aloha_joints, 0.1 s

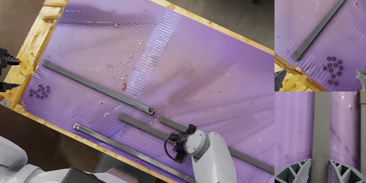R joints -82 -72 42 -47 -32 5 37, 229 -118 18, -1 28 -96, 100 1 0, 20. L joints 95 -18 -35 -56 -38 -26 -35, 190 480 179, 29 -39 -87, -80 -60 0, 83. Camera 130 -3 1247, 17 8 -98, 43 -90 0
[1.654, -0.321, -0.610, -0.974, -0.666, -0.456, -0.610, 1.00, -1.423, -1.256, 0.731, -0.817, -0.553, 0.080, 0.654, 0.24]

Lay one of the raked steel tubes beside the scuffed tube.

[1.654, -0.321, -0.610, -0.974, -0.666, -0.456, -0.610, 1.00, -1.440, -1.230, 0.735, -0.885, -0.551, 0.111, 0.675, 0.00]
